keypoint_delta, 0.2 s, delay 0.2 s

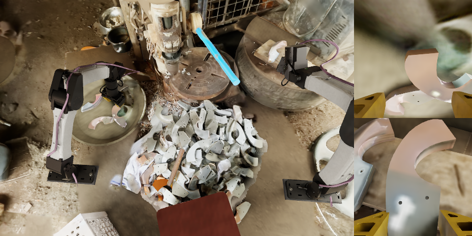R 476 747 574, 37 61 71, 90 -4 -43, 38. L -384 945 505, -21 96 -17, 86 10 -50, 56. Camera 1021, -4 92 39, 100 4 0

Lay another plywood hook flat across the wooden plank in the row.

R503499511529496489461500522 L506517496495503505489495510
